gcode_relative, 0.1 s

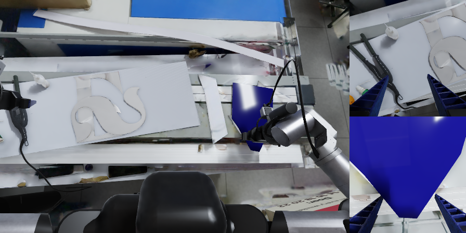R 277 -380 12, 8 -1 -100, -6 -100 0, 100. L 385 473 176, 37 -7 -93, -18 -98 0, 79. Camera 147 5 860, 26 -5 -96, -1 -100 5

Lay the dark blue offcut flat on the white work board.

T1 G91 G1 X0.2 Y0.3 Z-0.5 A0.2 B0.0 C0.0 S63.3
T2 G91 G1 X0.0 Y0.0 Z0.0 A0.0 B0.0 C0.0 S79.2
